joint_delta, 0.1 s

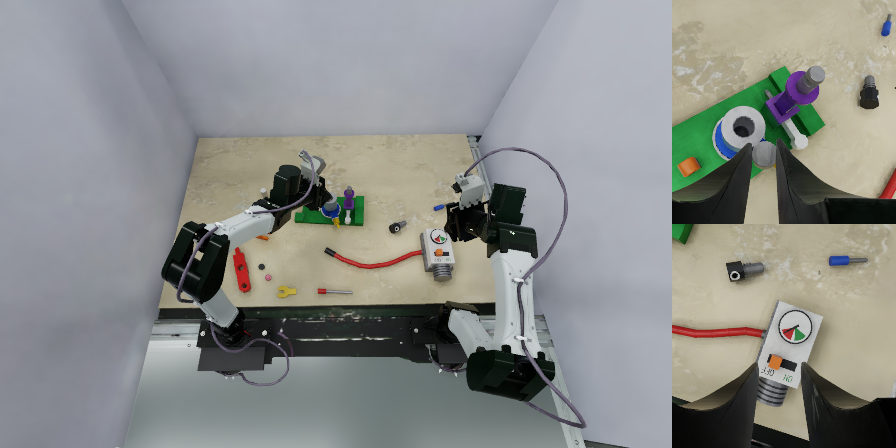R joints -12 53 57 -52 -22 -24, 240 -305 216, 68 24 -69, 35 -94 1, 31. L joints -28 96 56 13 16 -6, 390 37 144, 63 -65 -43, -63 -75 21, 19. Camera -163 8 966, 48 0 -88, -1 -100 -1

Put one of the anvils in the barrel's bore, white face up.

R500500500500500500499 L503516496556515520487
